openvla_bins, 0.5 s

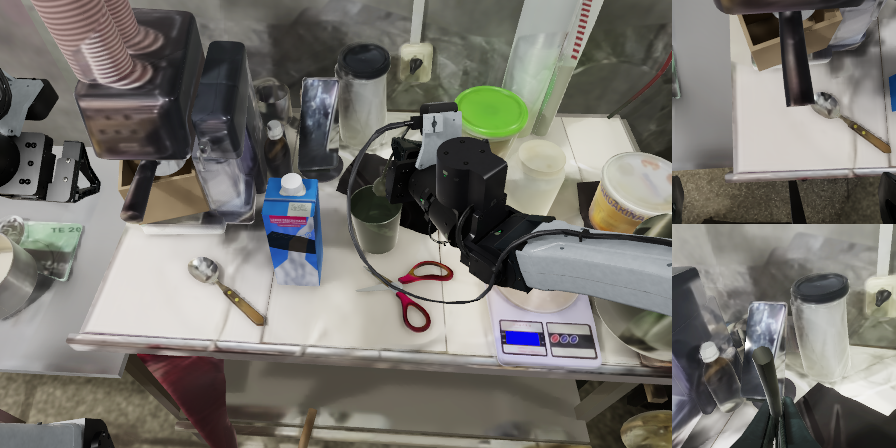R 91 -114 687, -34 -63 69, 94 -17 30, 5. L -341 -51 567, 8 15 99, 99 6 -9, 98. Camera 721, -4 -61 -79

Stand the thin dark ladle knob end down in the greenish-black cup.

128 129 129 128 128 129 0 128 128 128 128 128 128 255
